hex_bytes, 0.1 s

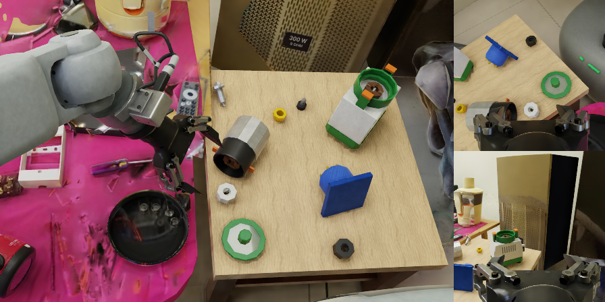R 644 607 358, -43 27 86, 89 -2 45, 97. L 72 731 404, 63 78 1, -36 30 -88, 86. Camera 869, 12 85 51, 99 -14 0

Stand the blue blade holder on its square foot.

8008008008008008000008207B98657DF8258591C6
